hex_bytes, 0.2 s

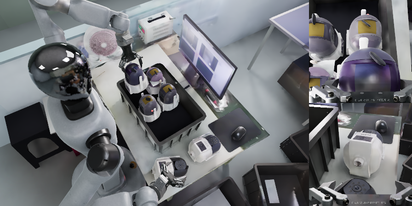R 130 1163 307, 57 58 58, 70 2 -71, 102. L -118 1001 826, 21 93 -31, -85 1 -53, 101. Camera 1346, 0 85 52, 100 0 0

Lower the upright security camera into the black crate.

8008008008008008000007D37FE878800800800670
